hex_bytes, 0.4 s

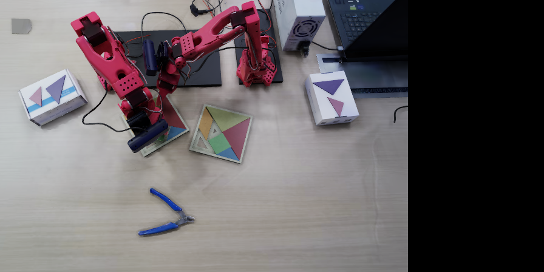R -120 591 231, -1 100 0, -97 -1 24, 39. L -107 602 339, -36 93 -8, 21 16 96, 42. Camera 622, 1 94 34, 100 -1 0

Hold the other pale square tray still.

7F87FD87F7F67F87FCB3380D8057FA7FE7F37F7A24
